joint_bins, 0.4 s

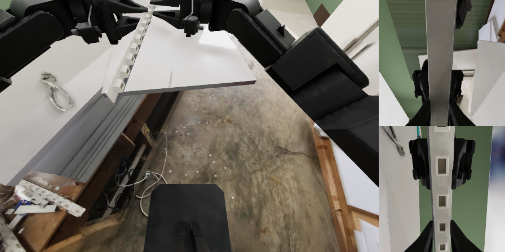R joints -68 15 56 -76 30 20 -40, 633 106 395, 1 100 -1, -1 1 100, 18. L joints 66 -50 -59 90 -16 -12 55, 583 128 394, 1 -100 -1, 0 1 -100, 18. Torso joints 12. Base. Camera 222 27 513, 50 -3 -87, 0 -100 3

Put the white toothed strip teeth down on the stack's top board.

128 128 128 128 128 128 128 123 128 128 128 128 128 128 128 0 128 128 128 128
